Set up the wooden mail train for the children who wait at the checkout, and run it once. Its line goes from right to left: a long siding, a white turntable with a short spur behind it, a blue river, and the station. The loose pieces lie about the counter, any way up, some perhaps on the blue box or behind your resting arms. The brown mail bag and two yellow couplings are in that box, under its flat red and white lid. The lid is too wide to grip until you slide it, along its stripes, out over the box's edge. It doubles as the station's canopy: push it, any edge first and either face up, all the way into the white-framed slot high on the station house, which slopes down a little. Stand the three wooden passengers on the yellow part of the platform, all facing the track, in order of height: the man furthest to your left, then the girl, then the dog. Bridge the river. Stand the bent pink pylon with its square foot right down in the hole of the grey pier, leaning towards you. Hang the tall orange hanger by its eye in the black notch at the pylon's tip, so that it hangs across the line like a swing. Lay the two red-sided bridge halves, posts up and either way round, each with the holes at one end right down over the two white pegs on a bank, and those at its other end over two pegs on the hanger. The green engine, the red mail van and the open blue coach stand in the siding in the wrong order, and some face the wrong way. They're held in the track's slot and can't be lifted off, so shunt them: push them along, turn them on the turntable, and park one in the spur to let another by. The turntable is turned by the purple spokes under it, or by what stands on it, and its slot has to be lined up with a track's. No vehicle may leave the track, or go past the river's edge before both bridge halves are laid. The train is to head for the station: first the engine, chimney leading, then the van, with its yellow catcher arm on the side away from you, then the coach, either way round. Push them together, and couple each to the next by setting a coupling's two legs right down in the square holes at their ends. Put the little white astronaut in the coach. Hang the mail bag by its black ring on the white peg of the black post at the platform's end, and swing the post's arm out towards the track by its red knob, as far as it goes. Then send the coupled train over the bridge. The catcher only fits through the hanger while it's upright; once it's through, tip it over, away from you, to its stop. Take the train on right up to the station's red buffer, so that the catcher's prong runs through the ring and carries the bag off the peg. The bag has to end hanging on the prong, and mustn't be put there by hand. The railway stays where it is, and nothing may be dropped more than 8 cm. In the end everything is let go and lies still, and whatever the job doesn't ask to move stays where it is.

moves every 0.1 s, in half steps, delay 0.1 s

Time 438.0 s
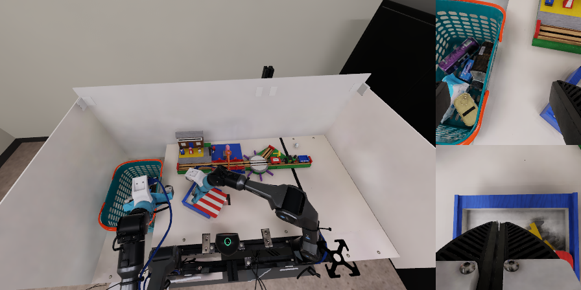C551 R468697330451587510541512590000 L432663318484571569597500524089

R500490502
R498492500
R500494500
hold
hold
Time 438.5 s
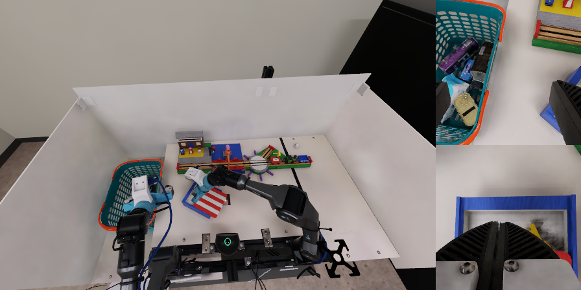C551 R468695330450586511541512591000 L432663318484571569597500524089

hold
hold
R523498494486504505514
R545494486469510510507
R562492481459514513506
R566492475455514514500
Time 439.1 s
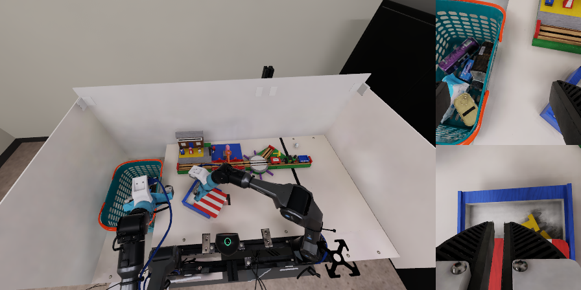C551 R472694330448585505544521587008 L432663318484571569597500524089

R564492471453514514507
R563490469453514516505
R563490469453514516508
R561490469453514516506
R561490469453512516508
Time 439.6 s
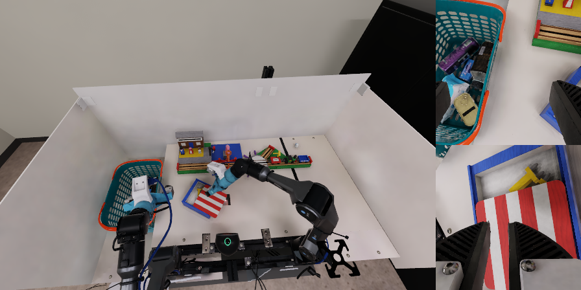C551 R486690325438578487550552570017 L432663318484571569597500524089

R561492469453514516505
R561496469453514516507
R561500469454516518505
R558516471454518518505
R552528472458518519500
